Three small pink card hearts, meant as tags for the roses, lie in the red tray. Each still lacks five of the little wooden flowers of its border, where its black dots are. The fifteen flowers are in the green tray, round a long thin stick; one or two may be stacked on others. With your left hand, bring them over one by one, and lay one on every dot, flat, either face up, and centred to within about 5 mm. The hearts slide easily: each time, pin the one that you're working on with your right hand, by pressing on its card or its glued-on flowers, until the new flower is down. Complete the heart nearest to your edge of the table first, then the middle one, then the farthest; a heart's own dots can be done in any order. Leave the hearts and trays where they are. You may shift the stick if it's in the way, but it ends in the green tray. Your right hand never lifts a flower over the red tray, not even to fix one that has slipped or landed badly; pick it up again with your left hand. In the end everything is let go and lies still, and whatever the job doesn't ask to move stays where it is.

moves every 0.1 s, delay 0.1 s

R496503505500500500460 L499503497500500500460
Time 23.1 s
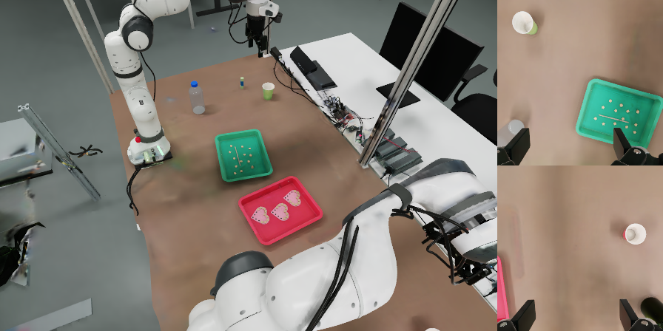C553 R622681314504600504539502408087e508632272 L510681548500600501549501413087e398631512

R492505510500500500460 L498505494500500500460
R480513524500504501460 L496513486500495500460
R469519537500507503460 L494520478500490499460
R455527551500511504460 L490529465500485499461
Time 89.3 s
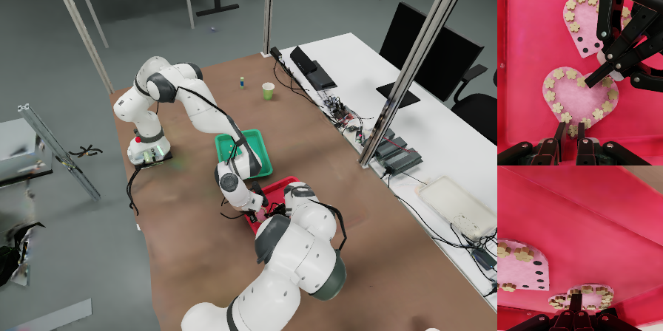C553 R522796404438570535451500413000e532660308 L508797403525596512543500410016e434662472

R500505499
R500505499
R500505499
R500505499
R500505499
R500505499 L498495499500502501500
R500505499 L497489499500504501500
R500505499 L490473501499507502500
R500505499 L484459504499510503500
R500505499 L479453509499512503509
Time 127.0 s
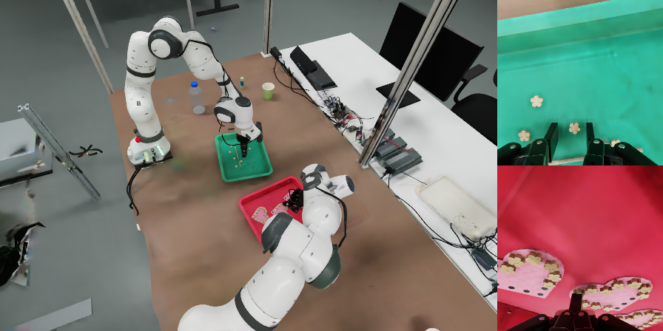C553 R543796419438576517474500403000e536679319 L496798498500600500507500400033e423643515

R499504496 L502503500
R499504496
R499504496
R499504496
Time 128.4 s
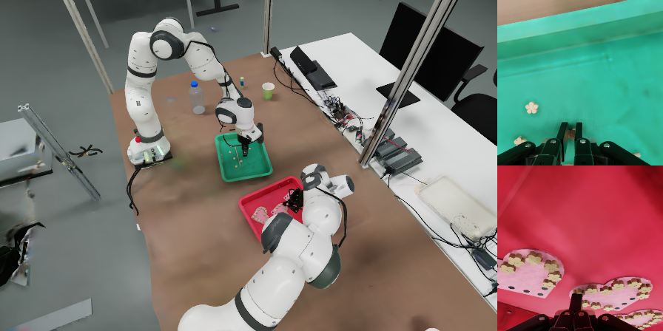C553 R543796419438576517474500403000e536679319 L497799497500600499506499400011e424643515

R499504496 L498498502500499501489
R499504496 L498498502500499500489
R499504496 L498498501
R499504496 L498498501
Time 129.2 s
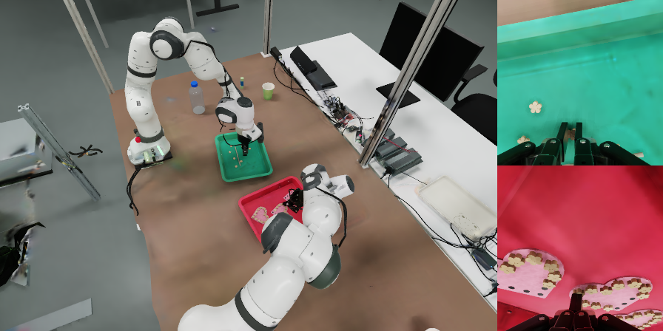C553 R543796419438576517474500403000e536679319 L497798498500600500507500400011e423643515

R499504496 L501469491500500498490
R499504496 L503456484500501497490
R499504496 L509456466501501494490
R499504496 L513461451501501493490
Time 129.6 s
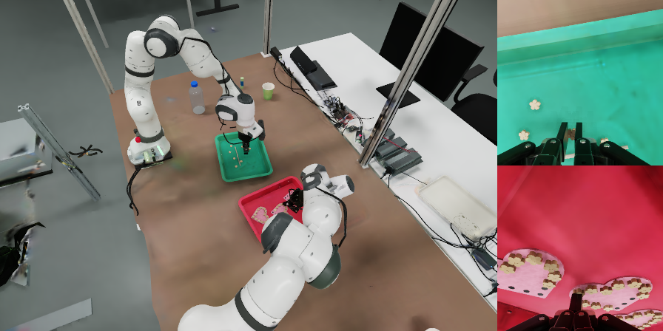C553 R543796419438576517474500403000e536679319 L499789494502600499507499400011e419640512

R499504496 L518476433501500492490
R499504496 L522490419501499492490
R499504496 L530498412501499491490
R499504496 L537503408500499490490
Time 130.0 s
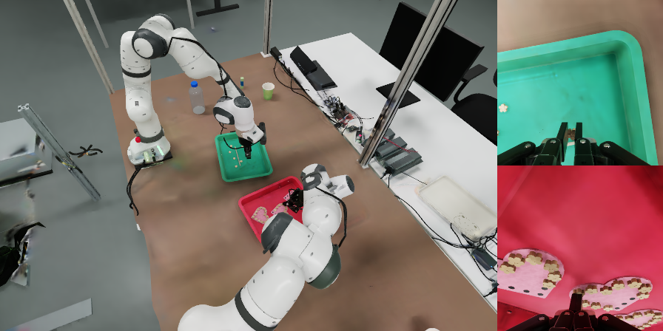C553 R543796419438576517474500403000e536679319 L503781473510599501506501400011e416638505

R499504496 L542508408500499489490
R499504496 L545512409499498489490
R499504496 L546515409499498489490
R499504496 L547515408499498490490
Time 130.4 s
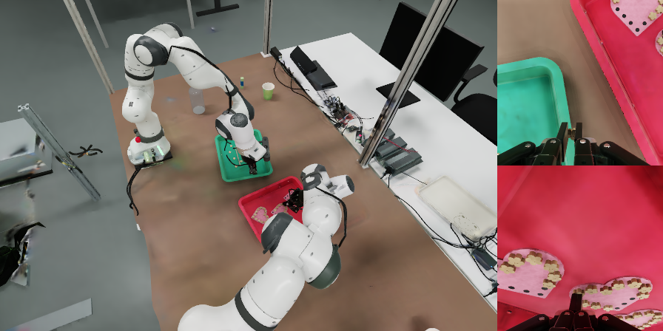C553 R543796419438576517474500403000e536679319 L512779446522598502506501400011e422642496

R499504496 L547516408500498490490
R499504496 L547515407500499491490
R499504496 L548523415500499491490
R499504496 L548531423501499491490
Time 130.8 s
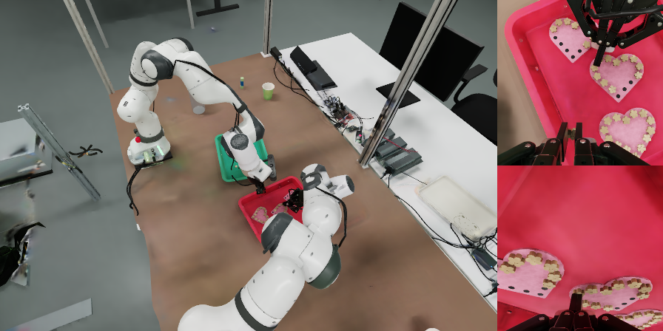C553 R543796419438576517474500403000e536679319 L522779420530595501506500400011e430651485

R499504496 L546543444501498493490
R499504496 L543551459501498494490
R499504496 L536550475500498496490
R499504496 L531545485500499497490
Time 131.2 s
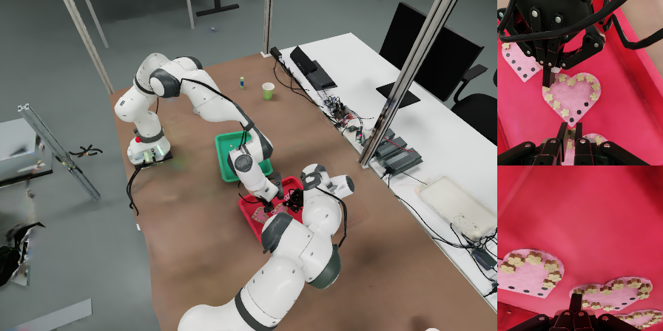C553 R543796419438576517474500403000e536679319 L531788407534594503507500400011e437662476

R499504496 L524534490
R499504496 L519525491500500497490
R499504496 L514517491500500497490
R499504496 L511513491500500497490
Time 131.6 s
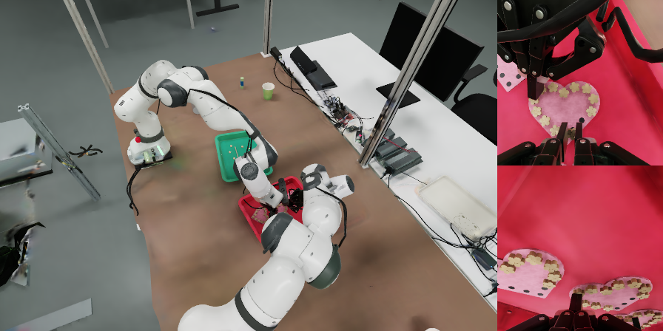C553 R543796419438576517474500403000e536679319 L535794407534594503508500400011e441669474

R499504496 L508511492500501497490
R499504496 L507511493
R499504496 L506512494
R499504496 L506512494
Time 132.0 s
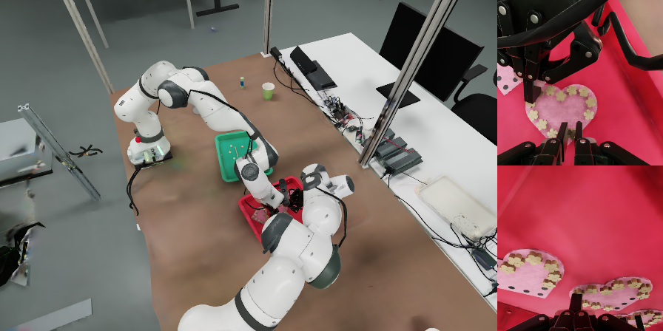C553 R543796419438576517474500403000e536679319 L535794406535594503507501400011e441670473

R499504496 L505511494
R499504496 L504509494
R499504496 L504505496
R499504496 L503501498
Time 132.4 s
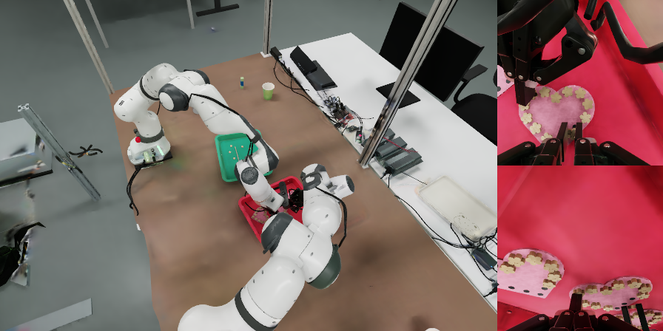C553 R543796419438576517474500403000e536679319 L536797405536593503507501400011e442672472

R499504496 L502498500
R499504496
R499504496
R499504496 L498499501
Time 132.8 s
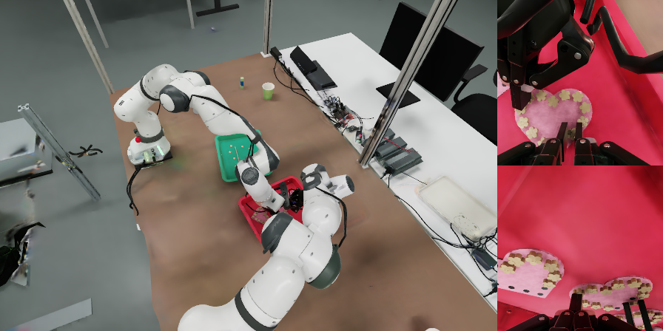C553 R543796419438576517474500403000e536679319 L537797404537593503507500400011e442673472

R499504496 L498499501
R499504496 L498499501
R499504496 L498499501
R499504496 L498499501
R499504496 L498499501
R499504496 L498499501
R499504496 L498499501
R499504496 L498499501
R499504496 L498499501
R499504496 L498499501
R499504496 L498499501
R499504496 L498499501500500500514
R499504496 L498499501500500500505
R499504496 L498499501500500500505
R499504496 L498499501
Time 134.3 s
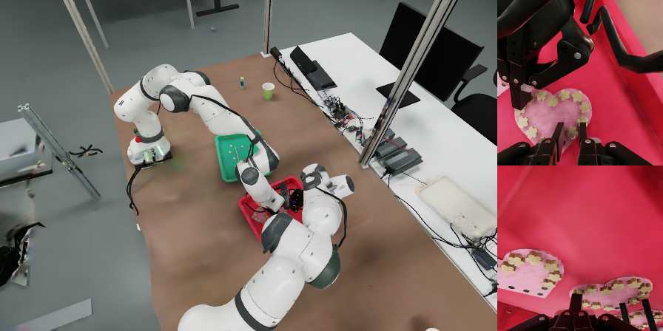C553 R543796419438576517474500403000e536679319 L537797404537593503507500400016e442673472

R499504496 L499499501
R499504496
R499504496
R499504496
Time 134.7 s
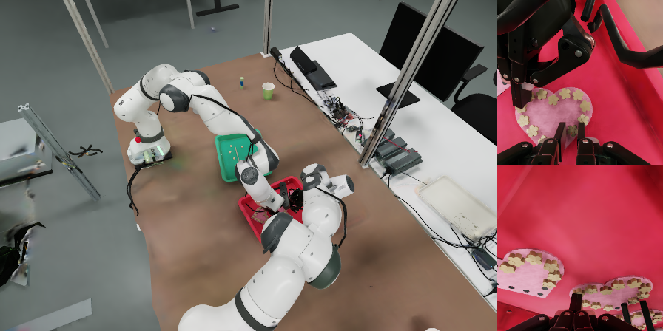C553 R543796419438576517474500403000e536679319 L537797404537593503507500400016e442672472

R499504496
R499504496
R499504496
R499504496 L497494500
R499504496 L495487500
R499504496 L485473507499498503500
R499504496 L475460513499497505500
R499504496 L463460533499496508500
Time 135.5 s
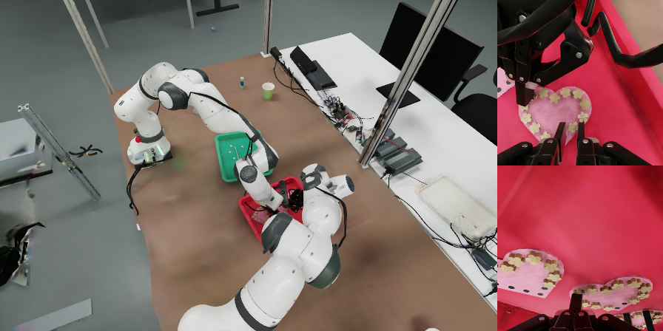C553 R543796419438576517474500403000e536679319 L535792404537593501508498400016e440667475

R499504496 L453464552500495510500
R499504496 L445478572501495511517
R499504496 L440488584501496513517
R499504496 L438495588500496513514
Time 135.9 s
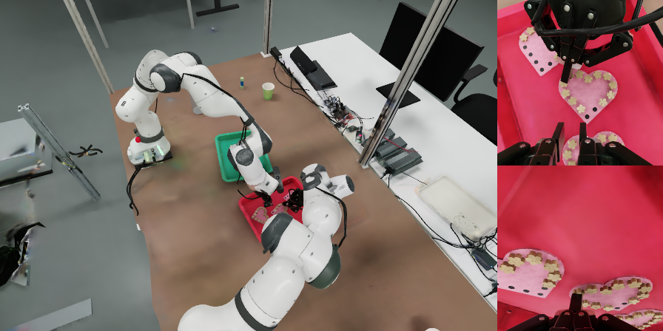C553 R543796419438576517474500403000e536679319 L523784420529596503514499401028e433655484

R499504496 L438496587498496513505
R499504496 L439496585497496513500
R499504496 L440494583497496512500
R499504496 L442493580497496511500
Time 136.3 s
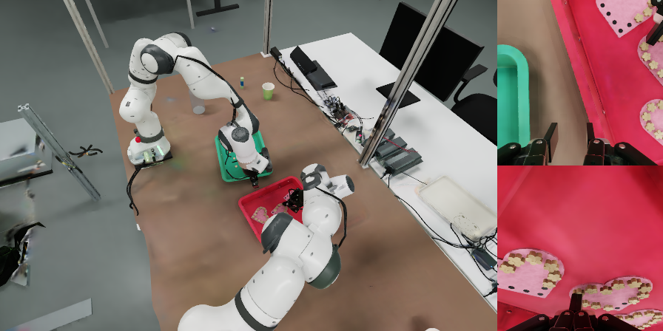C553 R543796419438576517474500403000e536679319 L507785447515599503521500402033e424644496

R499504496 L444492578498497510500
R499504496 L451500569498497509500
R499504496 L457507560498498508500
R499504496 L469520541497499506500
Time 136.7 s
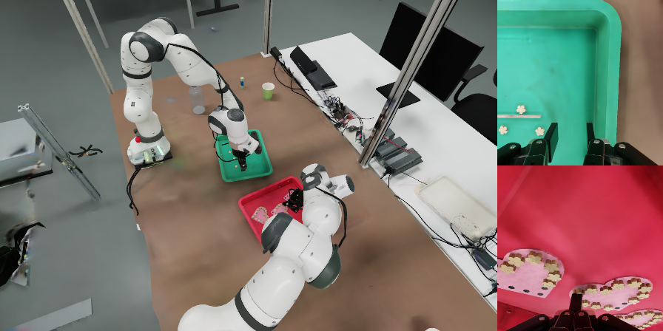C553 R543796419438576517474500403000e536679319 L491786471504600503527502404033e415637502

R499504496 L480531525497499505500
R499504496 L491531510497500503500
R499504496 L500530501497501502500
R499504496 L506524496497502501500
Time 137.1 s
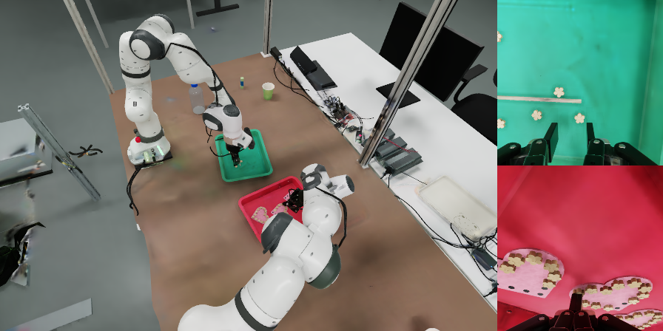C553 R543796419438576517474500403000e536679319 L483794479500600502529502404033e415637505

R499504496 L509519494
R499504496 L510513493
R499504496 L512508493
R499504496 L513505493
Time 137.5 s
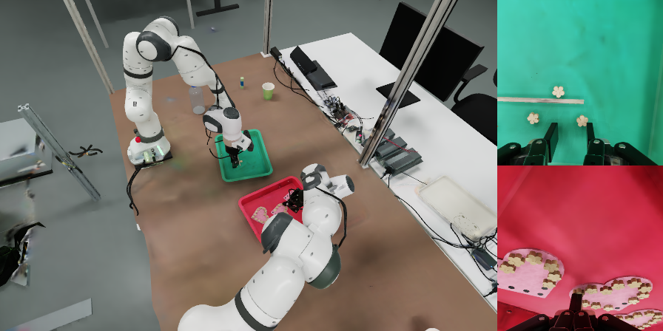C553 R543796419438576517474500403000e536679319 L482798479499600500528500404033e418639506

R499504496 L513503494
R499504496 L513503494
R499504496 L513503494
R499504496 L512504495
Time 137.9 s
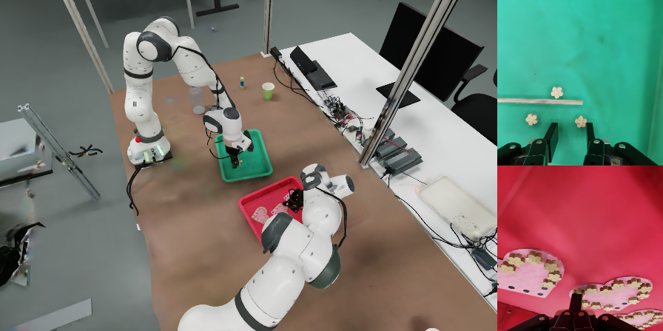C553 R543796419438576517474500403000e536679319 L483797479500600500528500404033e419639506

R499504496 L508504496
R499504496 L505504498
R499504496 L501502499
R499504496
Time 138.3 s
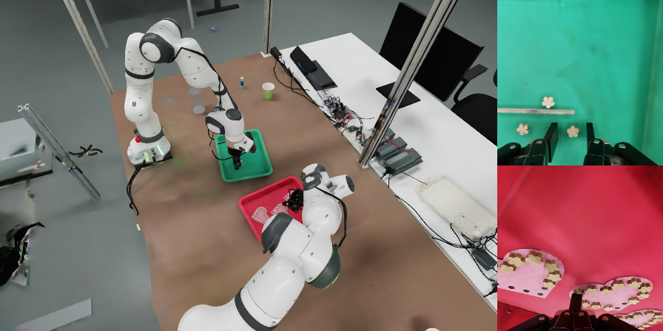C553 R543796419438576517474500403000e536679319 L486799477500600499528499404033e421641506

R499504496 L499498501
R499504496 L499498501
R499504496 L499498501
R499504496 L498498501
R499504496 L498497501
R499504496 L498497501501500500467
R499504496 L498497501501500500467
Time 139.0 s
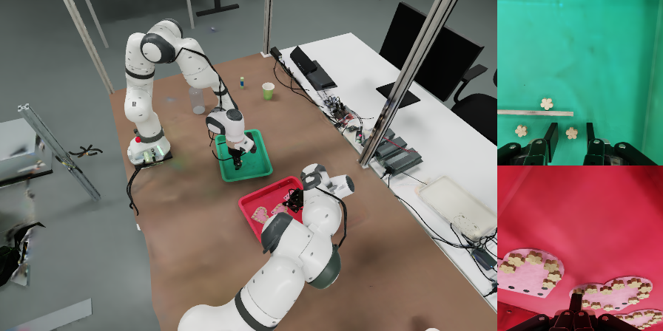C553 R543796419438576517474500403000e536679319 L486799477500600499528499404030e421641506

R499504496 L498497501501500500470
R499504496 L498498501501500500480
R499504496 L498498502501500500489
R499504496 L498498502501500500489
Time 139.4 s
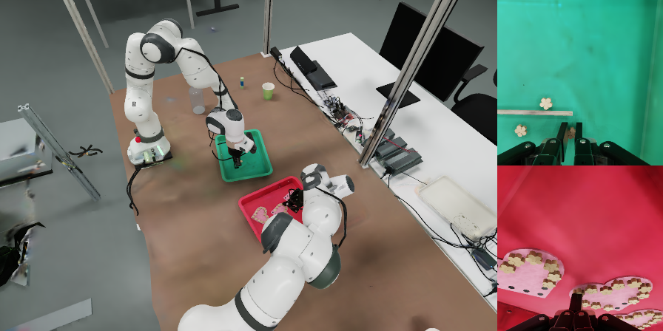C553 R543796419438576517474500403000e536679319 L486799477500600499527499404011e421641506

R499504496 L499498502501500500489
R499504496 L499498502
R499504496 L499498502
R499504496
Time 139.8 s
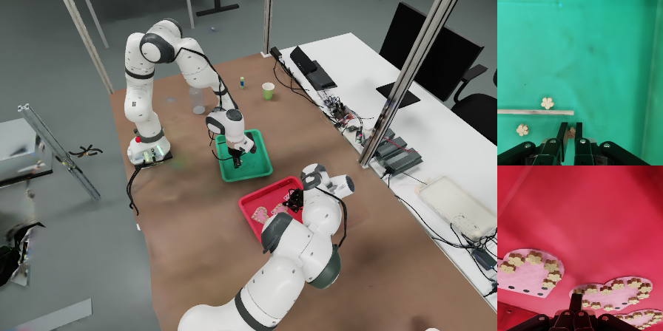C553 R543796419438576517474500403000e536679319 L486798477500600500527500404011e421641506

R499504496
R499504496 L499494500
R499504496 L499487499
R499504496 L502472493500504498490
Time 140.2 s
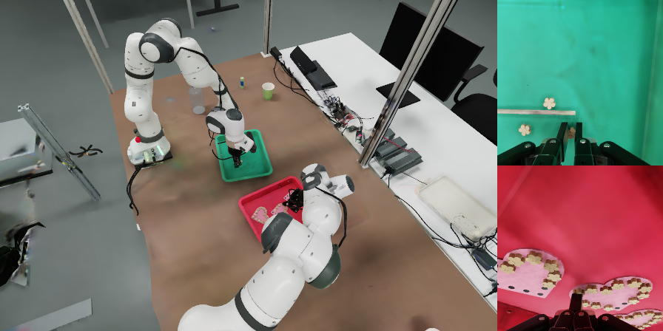C553 R543796419438576517474500403000e536679319 L486797478500600501527501404011e419639505

R499504496 L506458486501508496490
R499504496 L514456470502514495490
R499504496 L521460458503517493490
R499504496 L532474441503520492490
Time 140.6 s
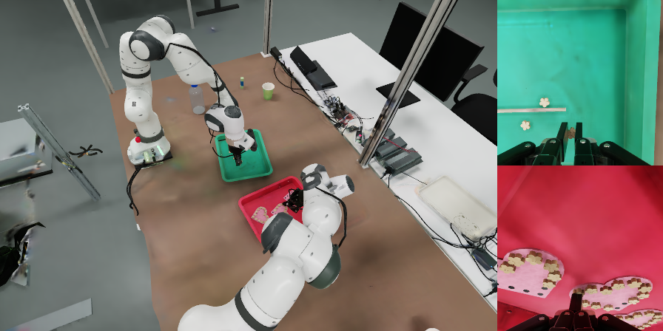C553 R543796419438576517474500403000e536679319 L489786472505600503518502402011e413637502

R499504496 L541488428504523492490
R499504496 L548499419504523492490
R499504496 L553507414503523493490
R499504496 L556514413503522493490
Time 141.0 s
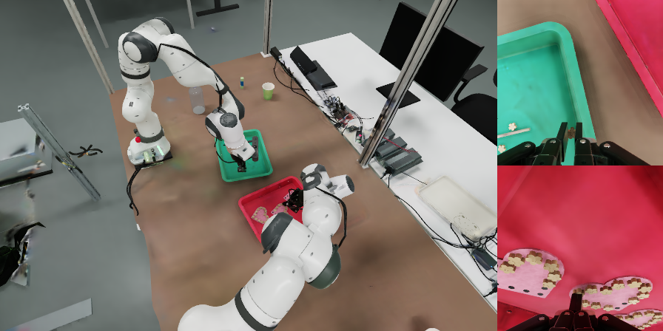C553 R543796419438576517474500403000e536679319 L500779451518598507494508401011e415638497

R499504496 L558517414503522494490
R499504496 L559519415504522494490
R499504496 L560519414504521494490
R499504496 L559526421503520494490
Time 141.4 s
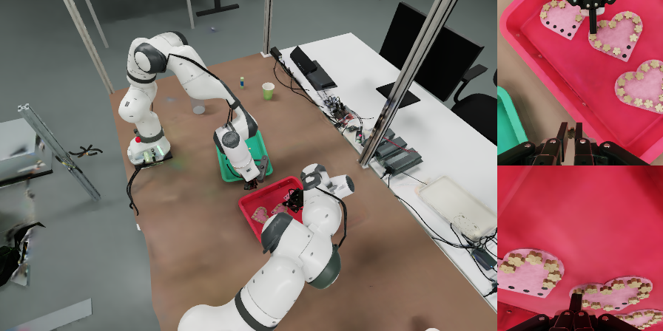C553 R543796419438576517474500403000e536679319 L513779427529596507472515405011e426646489

R499504496 L558534428503519494490
R499504496 L552545448503517496490
R499504496 L546552464503514497490
R499504496 L536551478502510499490
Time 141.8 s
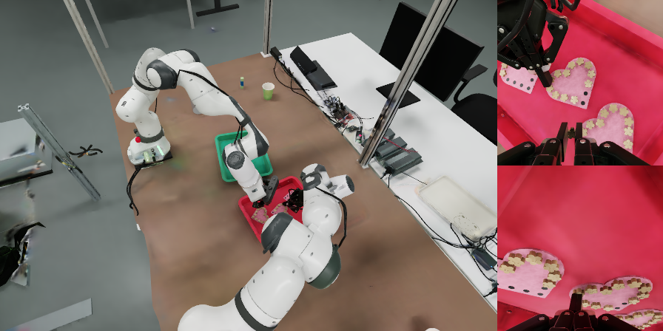C553 R543796419438576517474500403000e536679319 L526785410537593505459521411011e435658481

R499504496 L529545486500506500490
R499504496 L522534489499504501490
R499504496 L517525490498504501490
R499504496 L513518490498504501490
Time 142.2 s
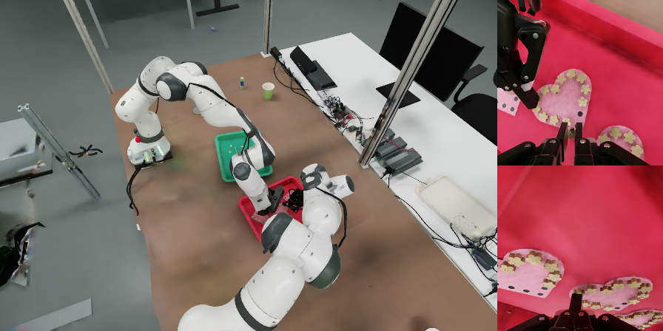C553 R543796419438576517474500403000e536679319 L531793409537593506456523413011e440666477

R499504496 L510515490498503501490
R499504496 L508514491498503501490
R499504496 L506514492498503501490
R499504496 L506514493498503501490
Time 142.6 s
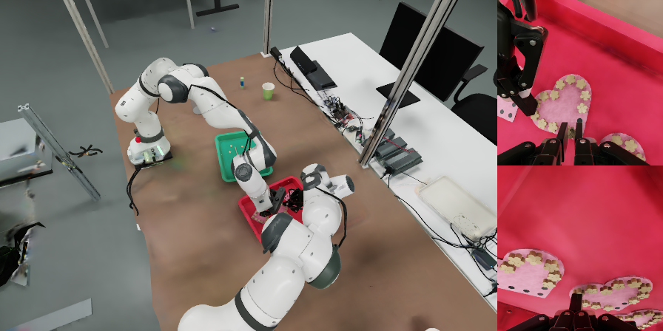C553 R543796419438576517474500403000e536679319 L532793409538592506456523413011e441667477

R499504496 L505514494498503501490
R499504496 L505513494498503501490
R499504496 L504510495
R499504496 L503505497
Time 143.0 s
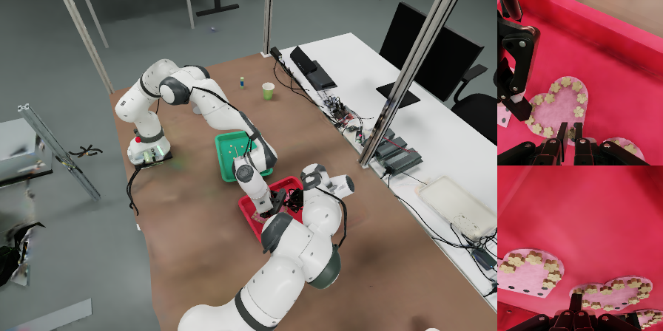C553 R543796419438576517474500403000e536679319 L533797407537593504454522414011e442669477

R499504496 L501501498
R499504496
R499504496 L498499501
R499504496 L498498501
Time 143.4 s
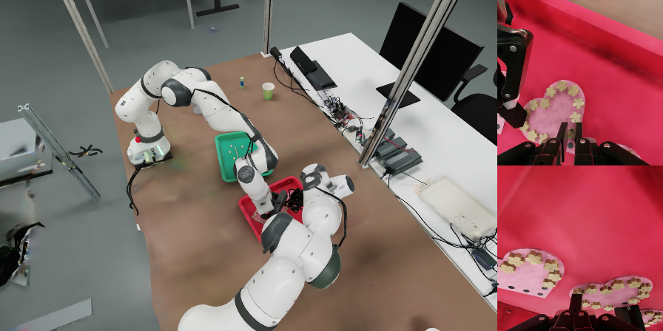C553 R543796419438576517474500403000e536679319 L534797407537593503453521414011e443671476

R499504496 L498498501
R499504496 L498498501
R499504496 L498498501
R499504496 L498498501
R499504496 L498498501
R499504496 L498499501
R499504496 L498499501
R499504496 L498499501
R499504496 L498499501
R499504496 L497499501
R499504496 L498499501
R499504496 L498499501
R499504496 L498499501
R499504496 L498499502
R499504496 L498499502500500500514
R499504496 L498499502500500500505
R499504496
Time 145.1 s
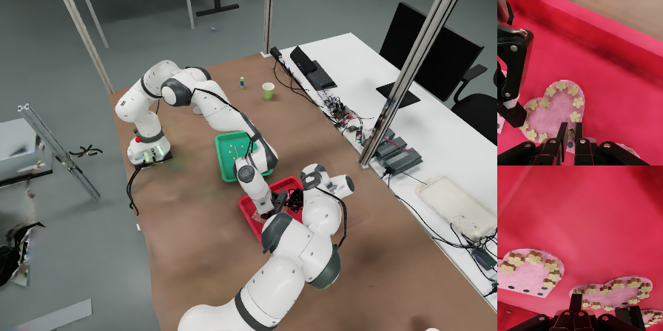C553 R543796419438576517474500403000e536679319 L534797407537593503453521414020e443670477

R499504496
R499504496
R499504496
R499504496
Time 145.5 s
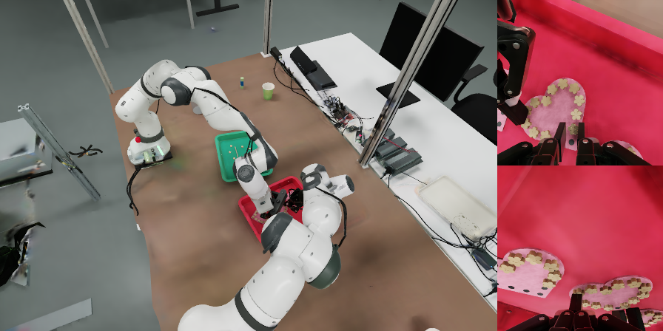C553 R543796419438576517474500403000e536679319 L533797407537593503453521414016e442669477

R499504496
R499504496
R499504496
R499504496
R499504496 L498495500
R499504496 L496489500
R499504496 L489475506500497502500
R499504496 L482463512499495503500
R499504496 L476461532499492505500
R499504496 L473463552500490506500
